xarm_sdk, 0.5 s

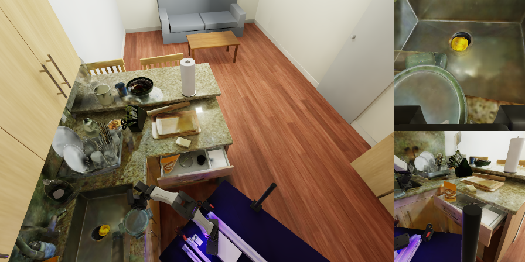R 494 -109 166, 63 39 -67, 43 -90 -11, 32. Camera 81 210 1426, 6 -62 -78, -100 -9 0
arm.set_servo_cartesian([494.1, -108.5, 166.0, -170.7, -47.2, 18.8])
arm.set_gripper_position(364)

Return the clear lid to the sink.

arm.set_servo_cartesian([505.7, -105.9, 182.5, -174.0, -48.9, 22.7])
arm.set_gripper_position(371)
